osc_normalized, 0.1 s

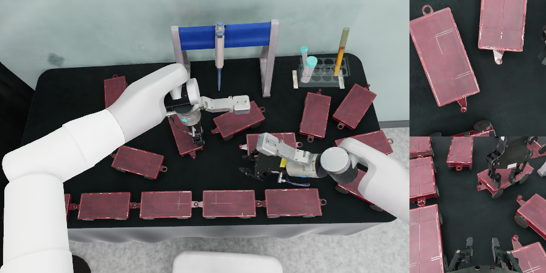R 403 -49 87, 19 80 -57, 97 -23 0, 30. L 493 91 73, 2 -11 -99, -99 -16 -1, 31. Camera 142 2 886, 39 8 -92, 5 -100 -7

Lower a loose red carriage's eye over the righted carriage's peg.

[0.000, 0.000, 0.000, 0.000, 0.000, 0.000, 0.10, 0.031, -0.034, 0.004, -0.048, -0.019, 0.057, 0.09]
